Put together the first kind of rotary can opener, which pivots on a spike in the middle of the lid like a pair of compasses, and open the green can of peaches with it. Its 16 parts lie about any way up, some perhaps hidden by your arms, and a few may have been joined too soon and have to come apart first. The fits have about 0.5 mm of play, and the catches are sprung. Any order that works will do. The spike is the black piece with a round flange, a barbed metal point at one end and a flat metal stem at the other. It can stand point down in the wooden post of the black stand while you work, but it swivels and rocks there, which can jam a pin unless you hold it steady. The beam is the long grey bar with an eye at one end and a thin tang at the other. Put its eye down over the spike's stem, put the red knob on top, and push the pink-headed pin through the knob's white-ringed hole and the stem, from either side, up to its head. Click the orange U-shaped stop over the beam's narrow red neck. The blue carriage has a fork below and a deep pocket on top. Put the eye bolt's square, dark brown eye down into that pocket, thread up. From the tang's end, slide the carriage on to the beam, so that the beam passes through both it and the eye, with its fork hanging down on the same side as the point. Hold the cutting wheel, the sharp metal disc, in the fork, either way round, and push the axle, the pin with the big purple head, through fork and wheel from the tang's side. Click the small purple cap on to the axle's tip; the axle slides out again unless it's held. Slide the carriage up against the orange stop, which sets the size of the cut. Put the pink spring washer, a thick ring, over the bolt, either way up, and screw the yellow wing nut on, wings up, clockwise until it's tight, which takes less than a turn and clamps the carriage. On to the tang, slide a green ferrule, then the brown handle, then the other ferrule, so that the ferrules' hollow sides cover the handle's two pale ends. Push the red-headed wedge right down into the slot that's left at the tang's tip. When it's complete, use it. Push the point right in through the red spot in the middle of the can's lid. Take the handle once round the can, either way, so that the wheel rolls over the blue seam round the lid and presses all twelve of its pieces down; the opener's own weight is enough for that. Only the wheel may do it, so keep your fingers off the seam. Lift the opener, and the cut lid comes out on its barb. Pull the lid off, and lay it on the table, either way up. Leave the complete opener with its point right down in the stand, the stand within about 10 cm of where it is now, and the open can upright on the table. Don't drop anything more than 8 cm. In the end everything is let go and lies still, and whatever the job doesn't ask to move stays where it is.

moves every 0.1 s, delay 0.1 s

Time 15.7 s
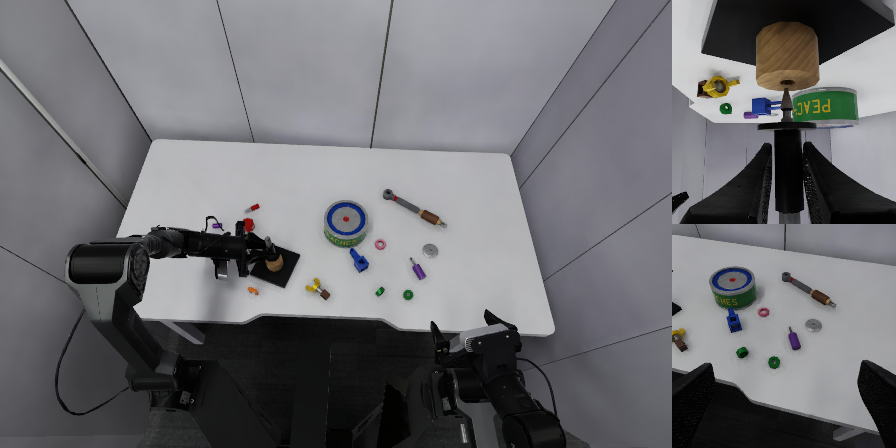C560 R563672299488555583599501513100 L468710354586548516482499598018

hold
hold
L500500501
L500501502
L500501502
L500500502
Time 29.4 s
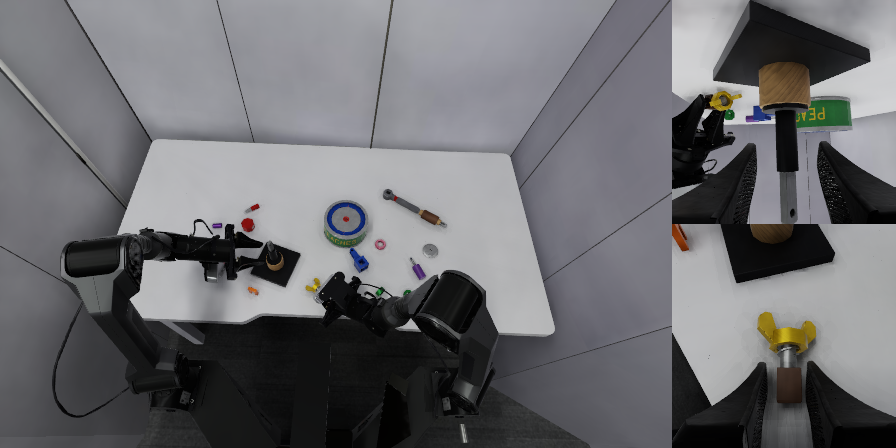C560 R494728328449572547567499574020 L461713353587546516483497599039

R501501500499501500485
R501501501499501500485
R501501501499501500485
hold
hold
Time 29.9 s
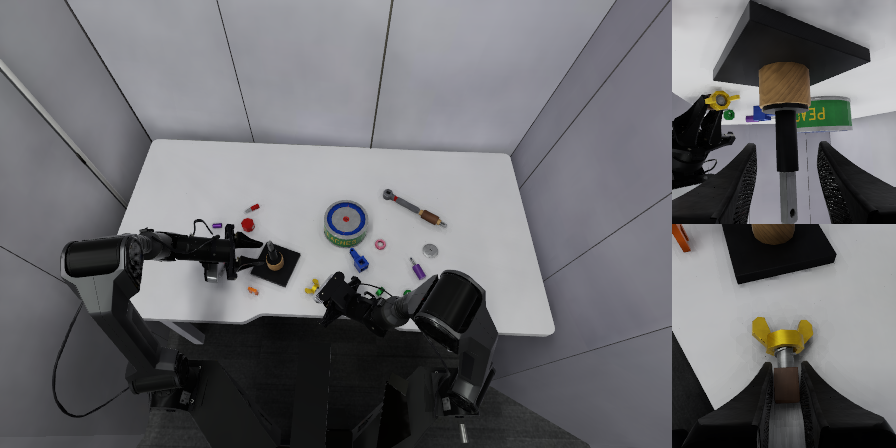C560 R494728328449572547567500574016 L461713353587546516483497599039

hold
hold
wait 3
R501491499 L500483499502500500500
R501482499 L499465498504499500500
R499472504504498501490 L500444494511502502500
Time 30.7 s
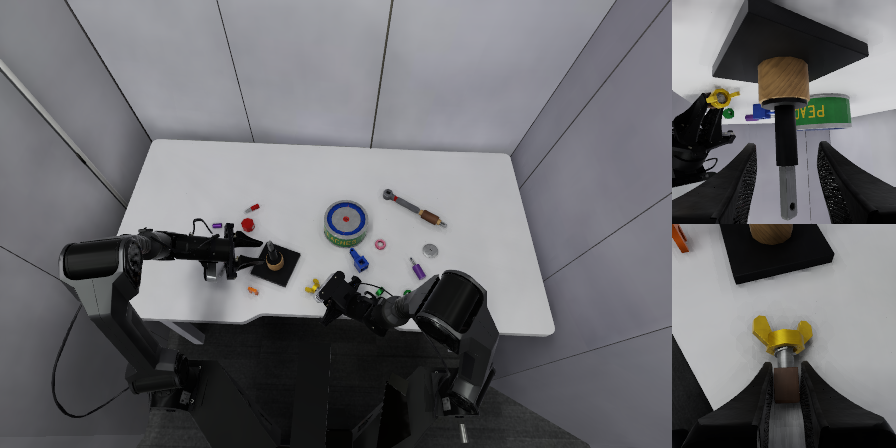C560 R494728329449573546568500574016 L461712353587546516483496599039

R497464510508496504490 L502432489516504503500
R494453518515491507490 L505432484523509505500
R492444522521487509490 L508437483527512506500
R491438521525484511490 L510449483530515507500
R490434519528482512490 L512457484532516508500
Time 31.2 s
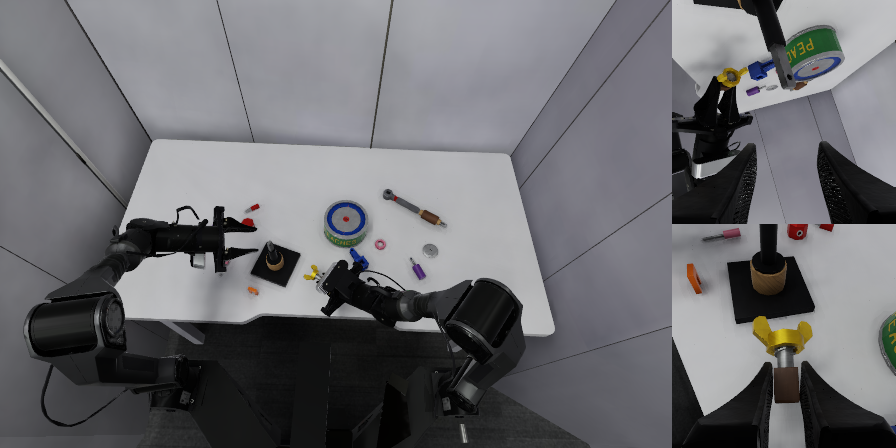C560 R494712334441563551561493579016 L462683348587545522493468594039

R491438512528479512490 L513466486534518508500
R492442505528478510490 L514471488534519508500
R495454496525477509490 L515476490535520507500
R497463490523477507490 L515479492535520507500
R499475488518480505490 L516484494535520506500
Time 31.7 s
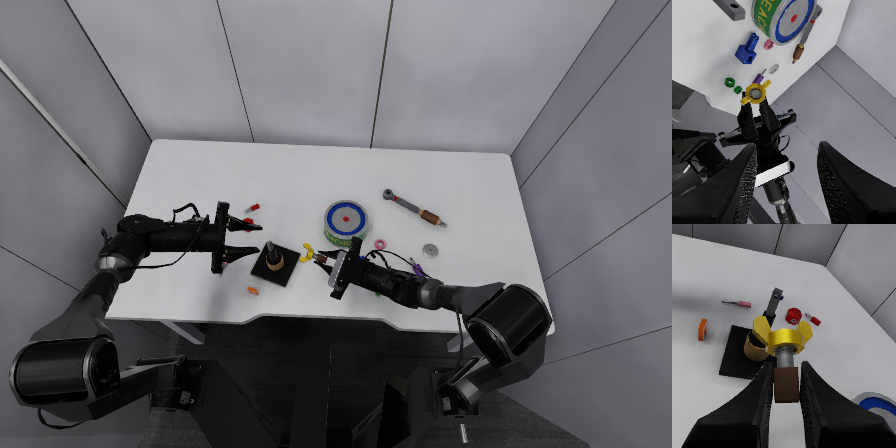C560 R493693337421537549539469587015 L468668341588543519519431570039

R500483487515484504490 L517486495534520505500
R500488491509490503490 L519490497534521504500
R499491495505495503490 L520493499535521503500
R499495497502498502490 L523501502534521501500
R499495498 L525510504533522501500
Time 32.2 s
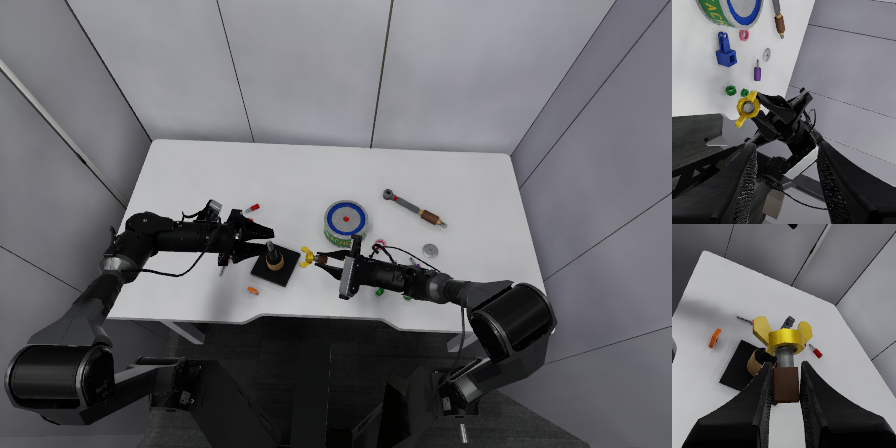C560 R493689334413529539525457587015 L476664336590541512538410523039

R499496498 L526526506528520500500
R499496498 L527539507524518500500
R499496498 L522544507515512500500
R499496498 L517543505508508500500
R499496498 L510528504503503500500
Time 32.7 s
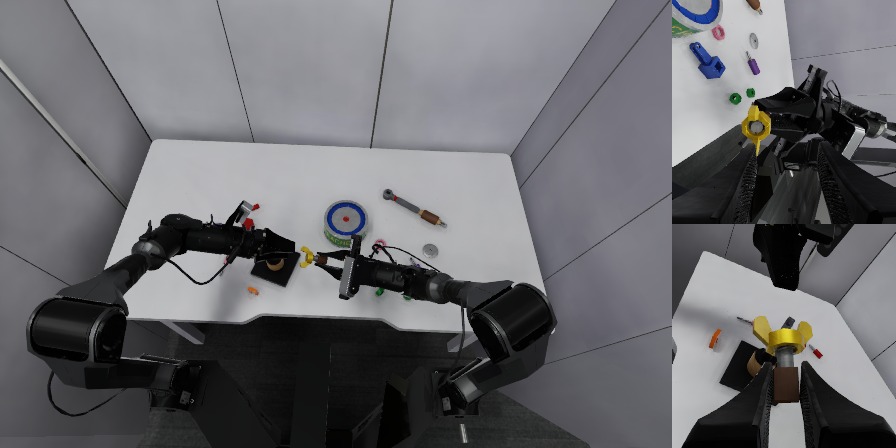C560 R493688334413528539525457587015 L486675334592538499538409483039

R499497499 L506516503
R500498499 L503507503
L502506503
L502506503
L502506503
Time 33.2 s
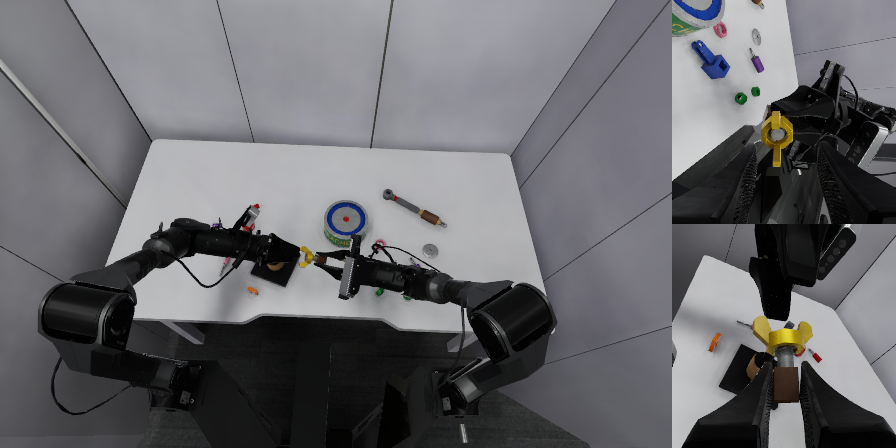C560 R493688333412527539525457587015 L487679333592538498537409480039

L501506503
L501506503
L501506503
L501506503
L501506503
L501505503
L501503502
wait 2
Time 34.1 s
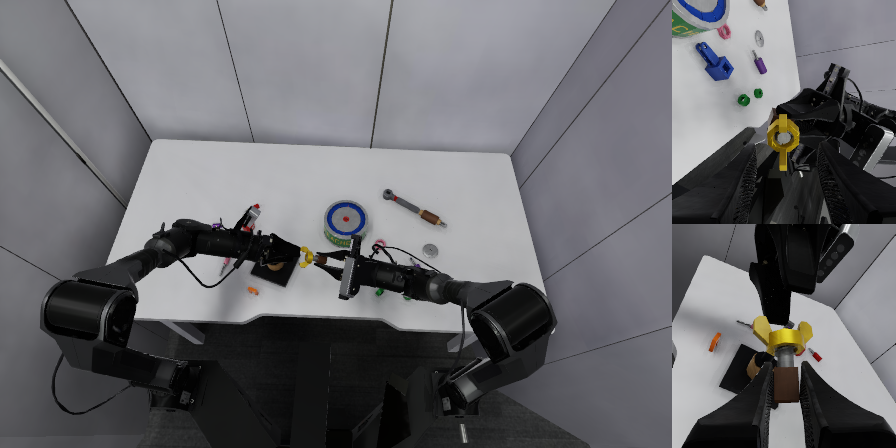C560 R493688333412527539526457587015 L487680334592538499538409481039

hold
L505504500501497498510
L508508500502494496510
L511508501502495496505
L512506502501497498500
L511503502
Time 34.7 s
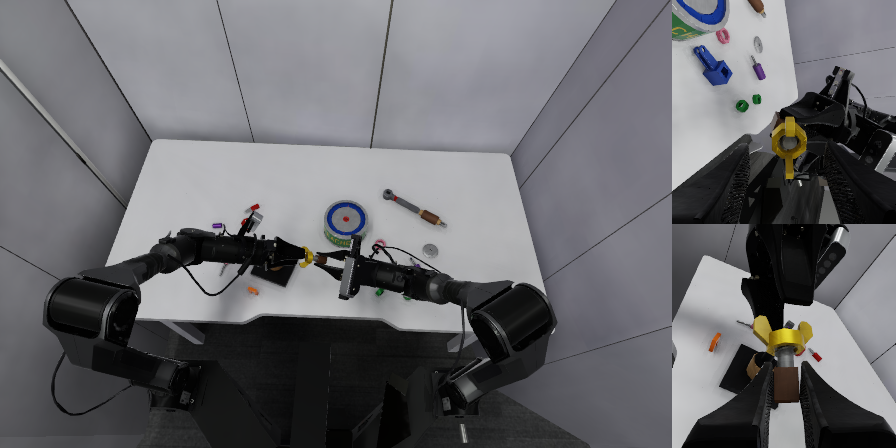C560 R493688333412527539526457587015 L490683334593536503535408482049

L507502501
L506502501
L507502502
L508502502
L509501502
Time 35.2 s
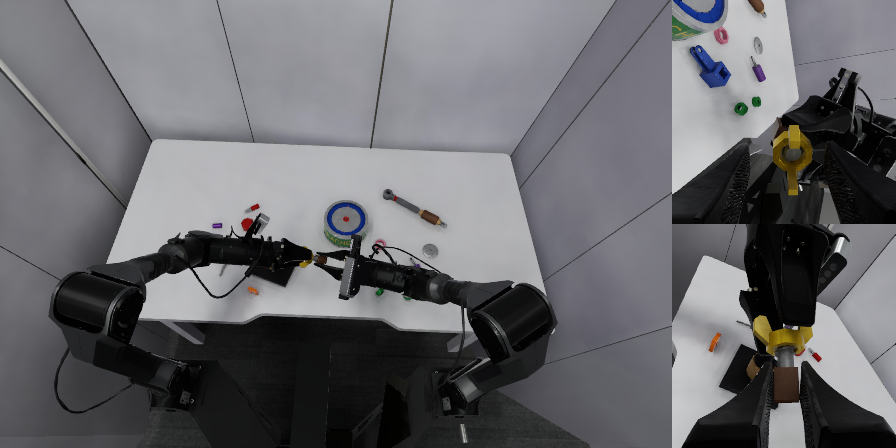C560 R493688333412527539526457587015 L493684334593536503536408482049

L506499502
L503498503
L501497503
L501497503
L501497503
L501497503
L501496503
L501496503
L501496503
L501496502
L501496502
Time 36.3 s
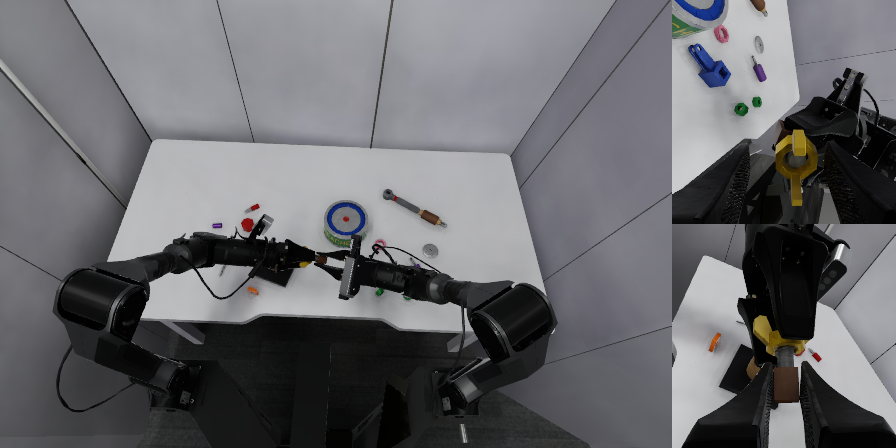C560 R493688333412527539526457587015 L495685334593536503536408483049

L501497502
L500497502
L500498501
L500498501
L500498501
L500498501
L500498501
L500498501
L500498501
L500498501
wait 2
L500499500500500500460
L500499500500500500460
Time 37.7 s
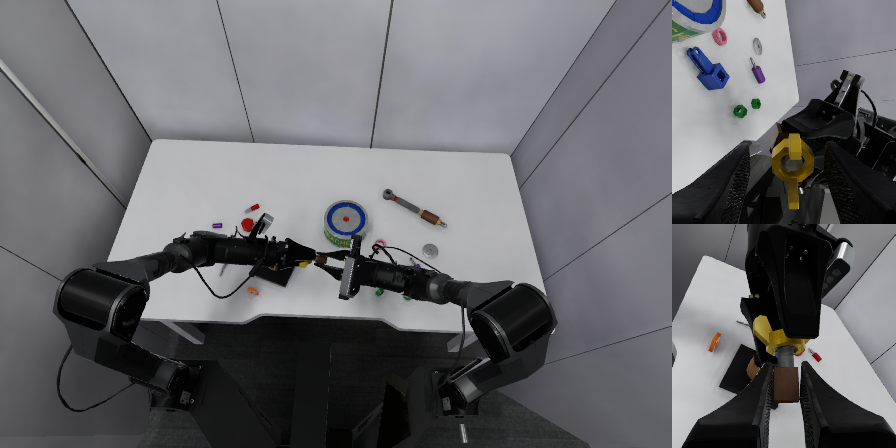C560 R493688333412527539526457587015 L495685335593536504536408482049

L500499500500500500465
L499501500500500500474
L499501500500500500474
L499501500500500500474
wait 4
L500501500493497500490
L499501500487494499490
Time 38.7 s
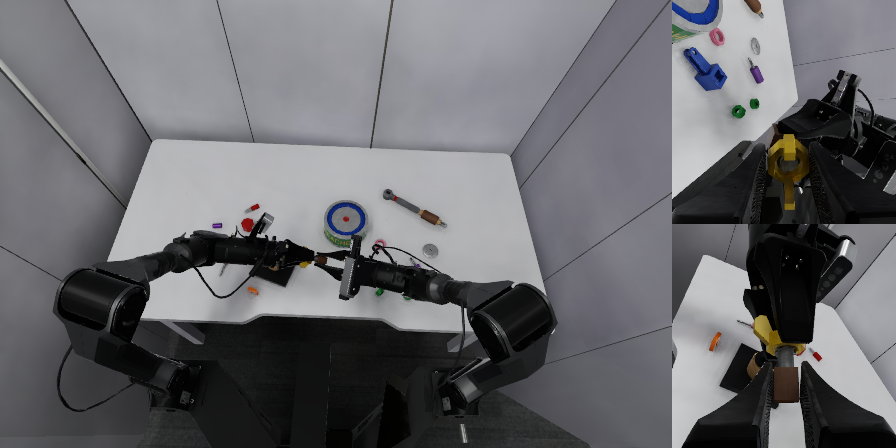C560 R493688333412527539525457587015 L496684335594535503535408481027

L499501500481490498490
L499501500478488498490
L498501500477487499490
L498501500476487499490
L498501500474487499490
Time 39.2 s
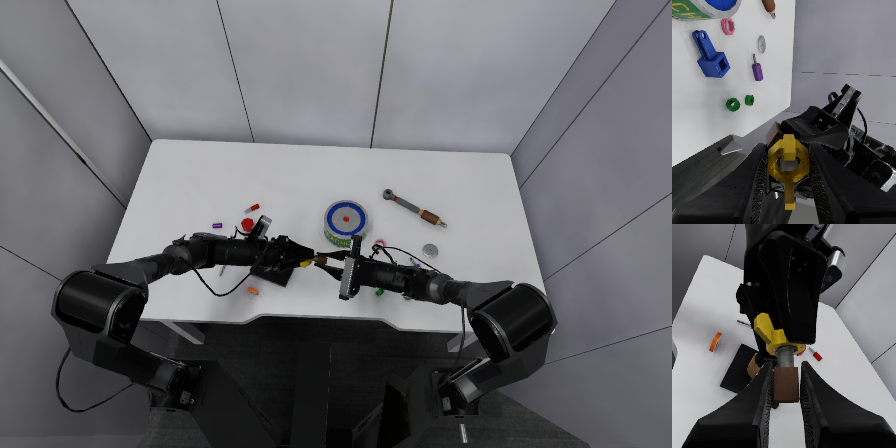C560 R493688333412527539526458587015 L496684336594535506534406505027

L500500500500500500490
L500500500500500500490
hold
hold
hold
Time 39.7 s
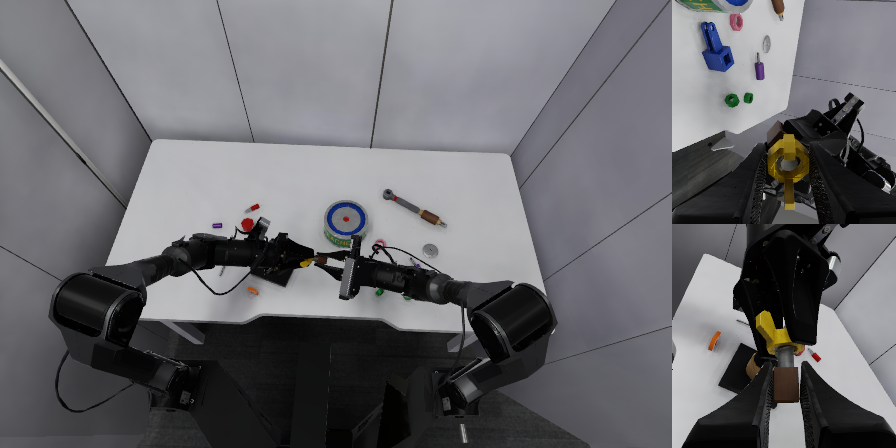C560 R493688333412527539525456586015 L495684336593535507534407514027

L500500500498500502490
L500500500498501505490
L500501500498501508490
L500501500499501509490
L500501500493498507490
L499501499487495503490
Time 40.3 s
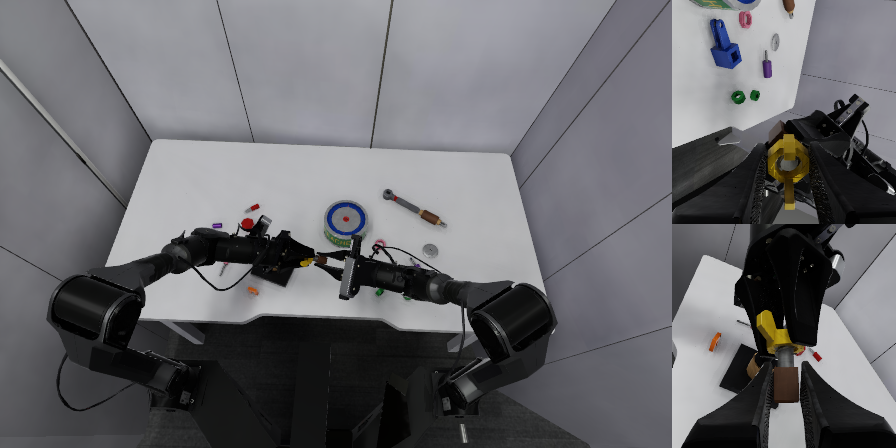C560 R493688333412527539526457587016 L496684336592540505539409516027

L499501499482492501490
L499500499480490500490
L499500499479490500490
L499500500479490500490
L499500499479490500490
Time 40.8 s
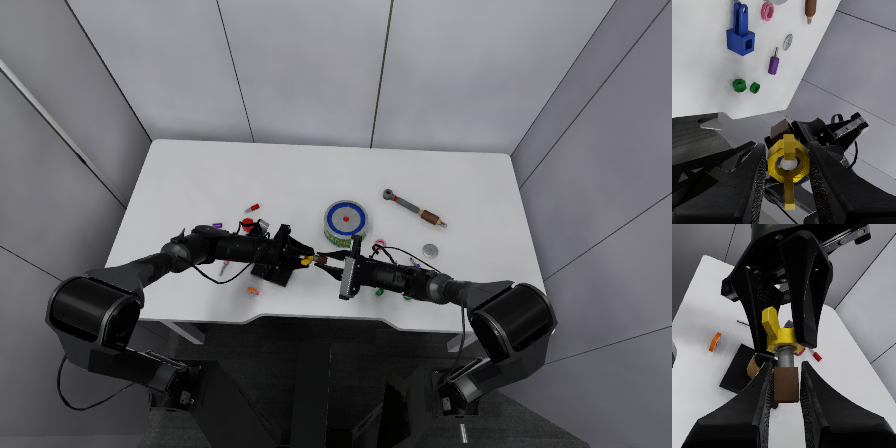C560 R493688333412527539526457587016 L495685337591542504536418545027

L499500499479490500490
L499500499479490500490
L499500499479490500490
L499500499478490500490
L499500499478490500490
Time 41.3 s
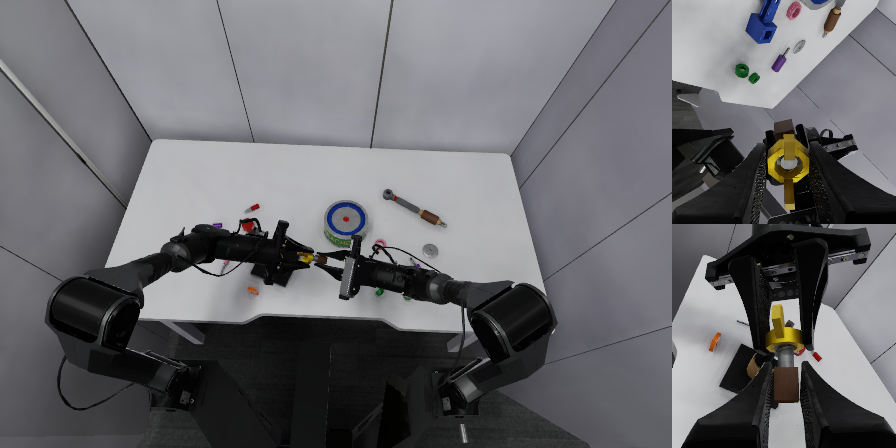C560 R493688333412527539526457587016 L495686338591542504526436572027

L499500499478490500490
L499500499478490500490
L499500499478490500490
L499499499478490500490
L498499499478490499490
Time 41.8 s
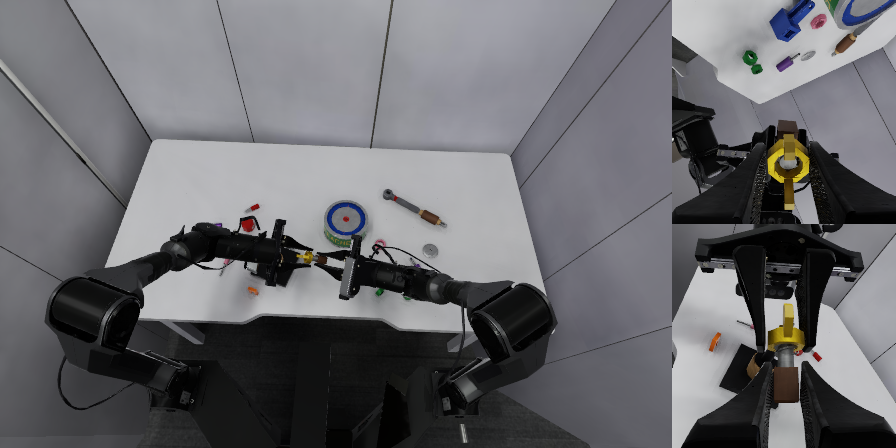C560 R493688333412527539526457587016 L494686339591542504515460590027

L499499499478490499490
L499499499478490499490
L499499498478490499490
L499499498478490499490
L499499498478490499490
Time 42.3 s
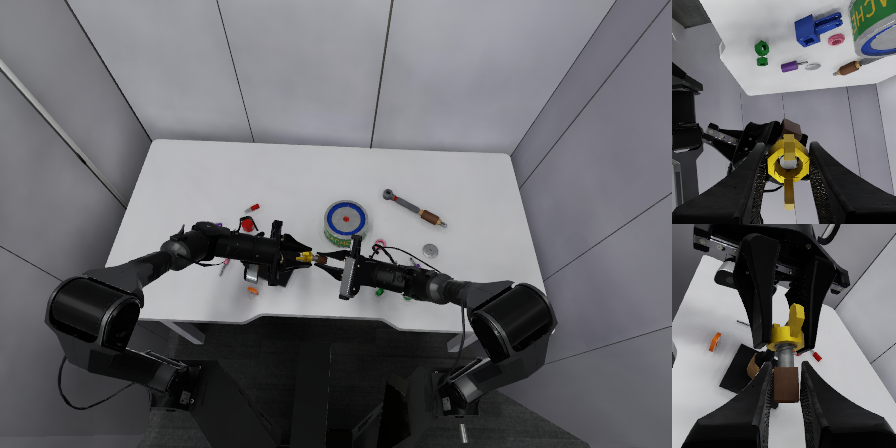C560 R493688333412527539526457587016 L493688339591542504500489599027

L499499498477490499490
L499499498477490499490
L499499498477490499490
L499499498477490498490
L499498499477490498490
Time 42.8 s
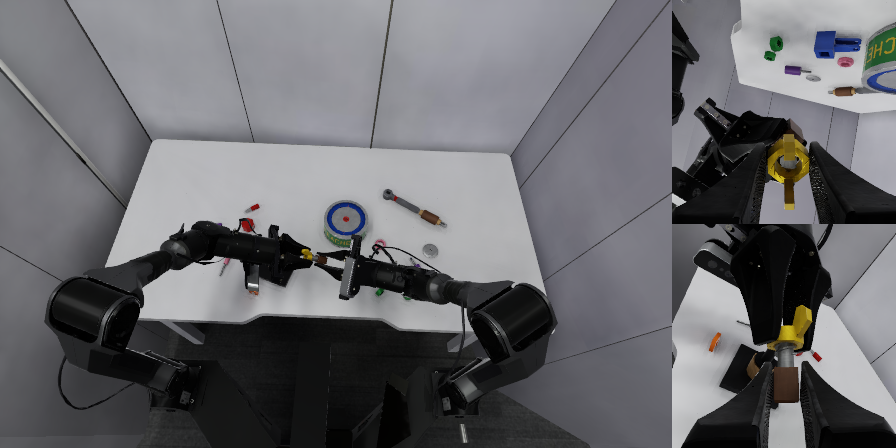C560 R493688333412527539526457587016 L493689339590543505485521597027

L499499499477490498490
L499499499478491498490
L499499499478491499490
L497498499484494499490
L495497498490497500490
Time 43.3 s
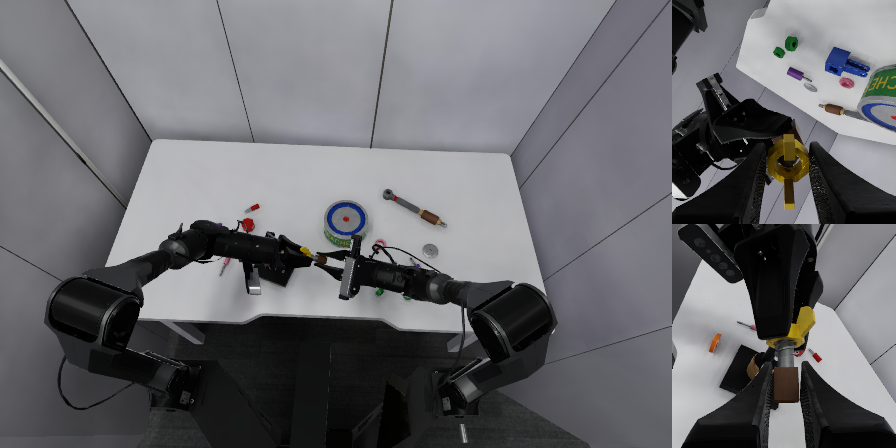C560 R493687333412527539526457587016 L492689338590542505473548583026

L495497498496499500490
L495496498
L494494498
L495494498
L494493497
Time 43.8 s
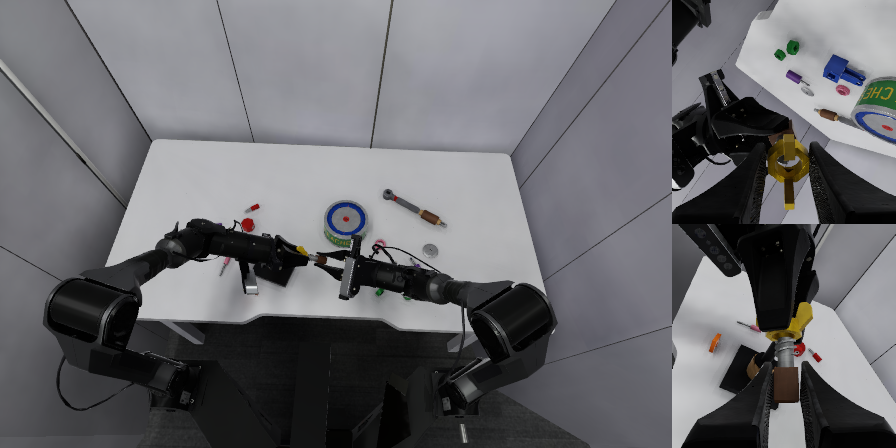C560 R493687333412527539526457587016 L489690338590543505470555578026

L493493497
L494493497
L497495497
L499496497
L499496497
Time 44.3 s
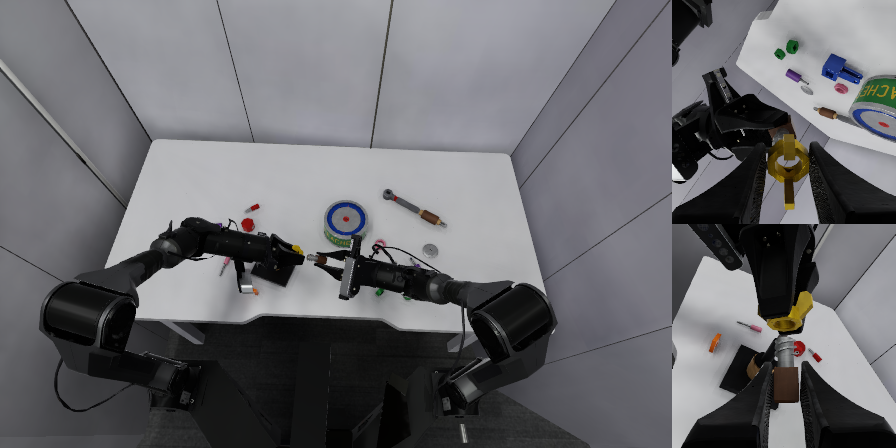C560 R493687333412527539526457587016 L487688338590543505470555578026

L500496497
L500496497
L500496498
L500497498
L500497497
L500496497
L500496498
L500496498
L500496498
L500496497
L500496497
L500497498
L500498498
L500498499
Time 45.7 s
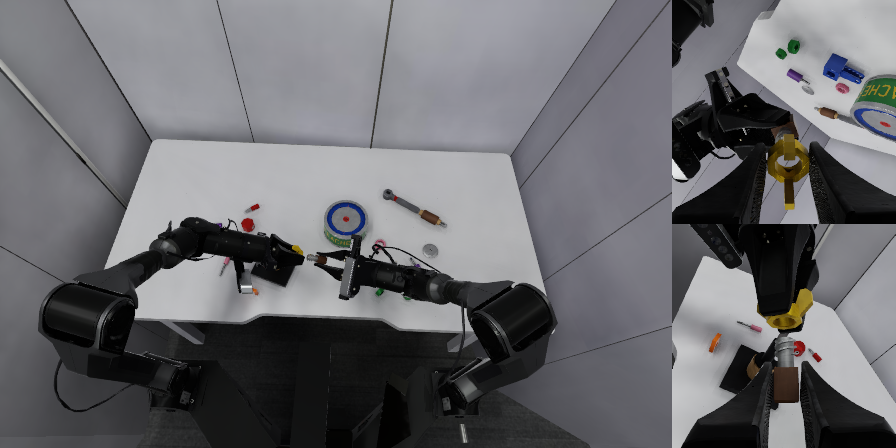C560 R493688333412527539526457587016 L487688338590543505470555578026

L500498499
L500498498
L500498498
L500498499
L500498498
L500498498
L500498498
L500498499
L500498499
L500498499
L500498499
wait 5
L496495502505503502490
L491489503510505505490
L483486506518510510490
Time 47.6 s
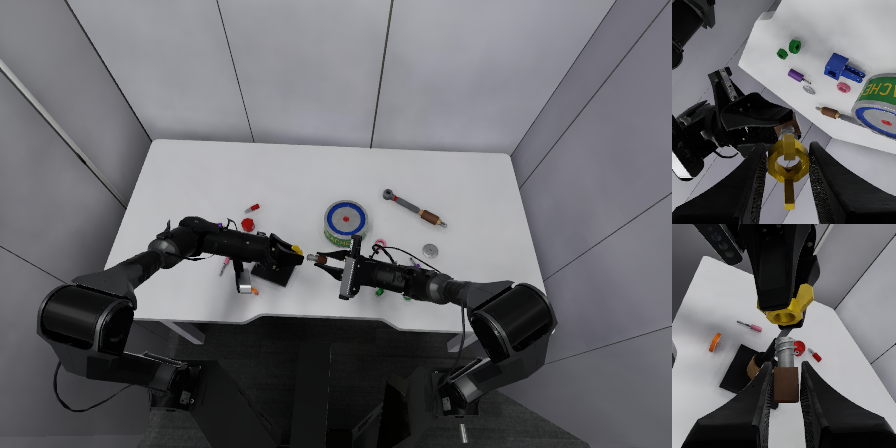C560 R493688333412527539526457587016 L487687338590543504471553580026

L478487507523512514490
L473493508526515517490
L470499509527517518490
L467506511526518520490
L465510512525519521490
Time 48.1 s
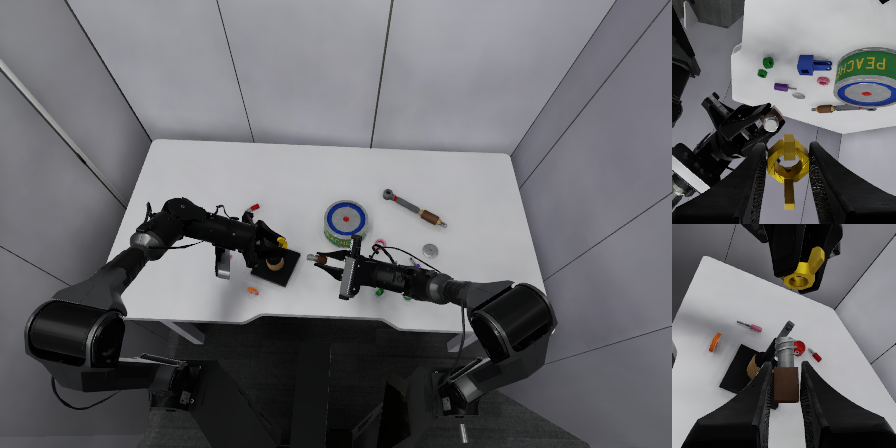C560 R493688333412527539526457587016 L477682342581558504480520596026

L463514514524520521490
L461517516523521522490
L459522517521522522490
L457526518518523523490
L455531519515525524490
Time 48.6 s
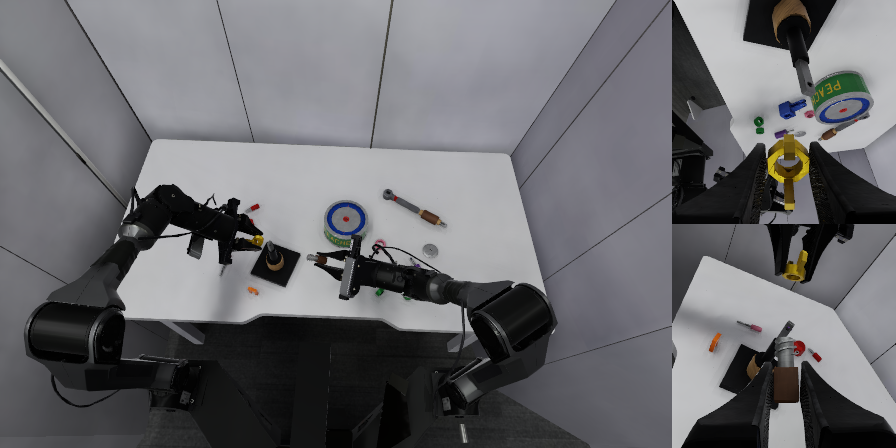C560 R493688333412527539526457587016 L464685347565576506504488599026

L454534520514526524490
L452537521512527524490
L451540522511528523490
L449544524509529523490
L448546525508529523490
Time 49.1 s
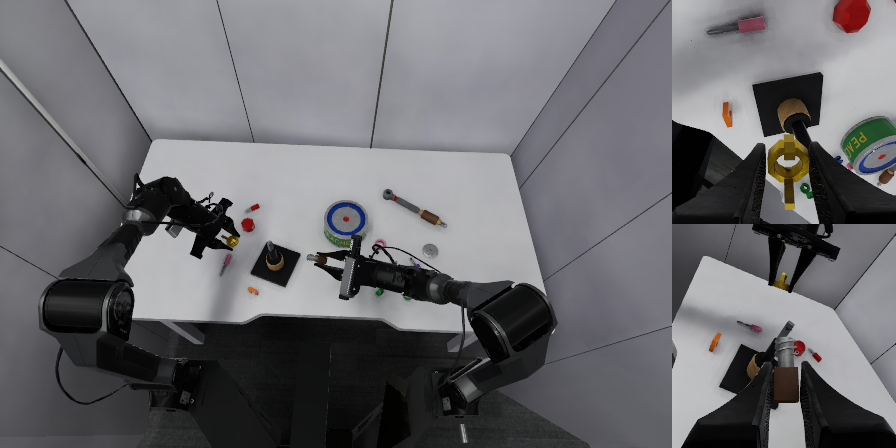C560 R493688333412527539526457587016 L444700353538593501547480586026

L448551525506530522490
L449554525505530521490
L455553523504527518490
L460550520503525515490
L470542517502519511490
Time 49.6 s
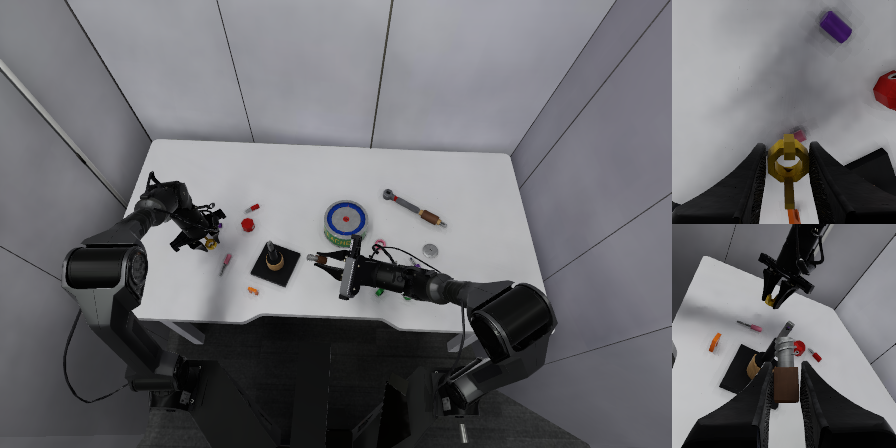C560 R493688333412527539526457587016 L426720359512599496579493560026

L477535514502515509490
L487526511502510505490
L493520508502506503490
L497518506502504501490
L499518504502503501490
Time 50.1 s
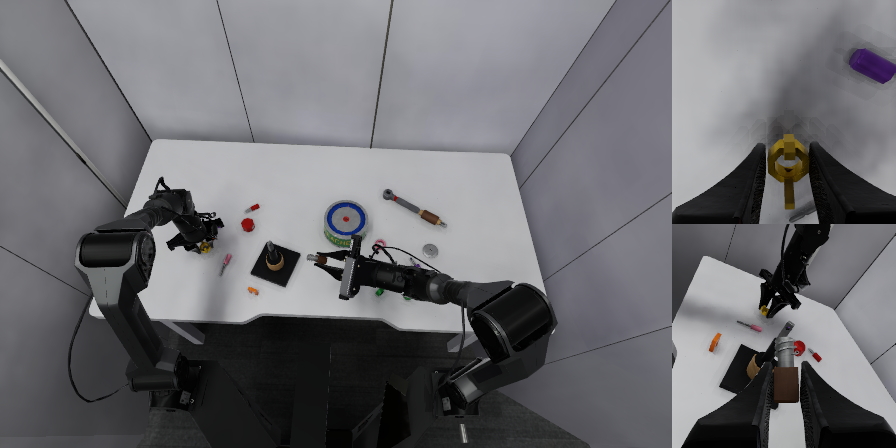C560 R493688333412527539526457587016 L419732362503600496588500548026

L499515503
L499511501
L499508500
L500507500
L500507500
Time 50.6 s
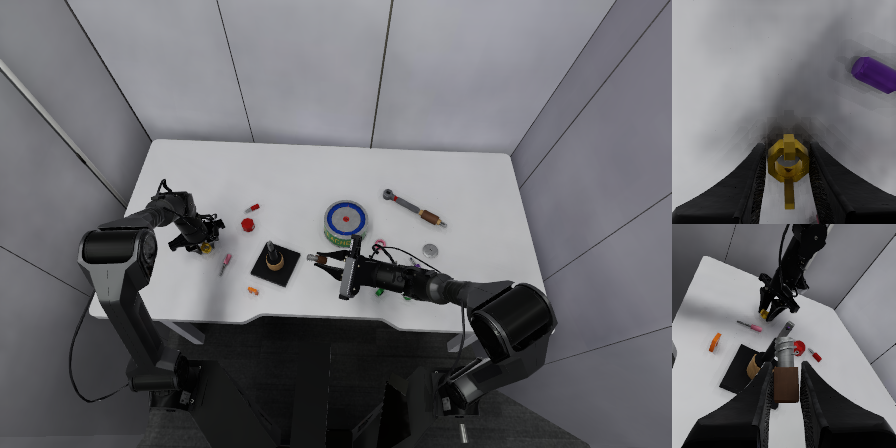C560 R493688333412527539526457587016 L419734363503600497588499548027

L500506500
L499506500
L499507500
L499507500
L500506500
L500506500
L500506500
L499506500
L499507500
L499506500
L500505500
L500505500
L500505500
L500505500
L500505500
L499504500
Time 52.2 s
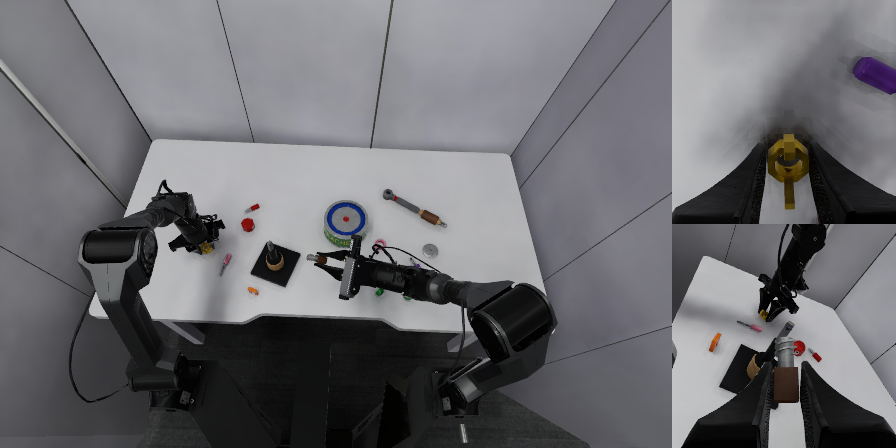C560 R493688333412527539526457587016 L419735363502600497588499547027

L499503500
L500502500
hold
L500502500
L500503500
L500503500
L500502500
L500502500
L500503500
L500503500
L499502500
L499502500
L500502500
R503494505496503502490 L500502500500500500523
R507489509492507505490 L500502500500500500523
R514486517485513508490 L500503500500500500519
